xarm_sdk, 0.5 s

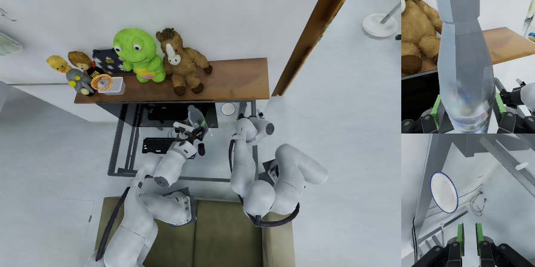R 423 -236 132, 59 25 -77, -73 -25 -64, 20. L 343 47 565, 74 -58 -34, -61 -79 0, 73. Camera 7 4 1332, 32 5 -94, -29 -95 -15
right.set_servo_cartesian([422.8, -236.0, 132.1, -140.1, 2.0, -69.6])
right.set_gripper_position(195)
left.set_servo_cartesian([342.6, 47.2, 564.6, 179.5, -69.9, -37.2])
left.set_gripper_position(704)

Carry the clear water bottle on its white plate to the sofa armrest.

right.set_servo_cartesian([474.4, -226.7, 107.9, -138.1, -0.1, -66.8])
right.set_gripper_position(194)
left.set_servo_cartesian([341.7, 47.8, 566.1, 179.6, -70.0, -37.4])
left.set_gripper_position(323)
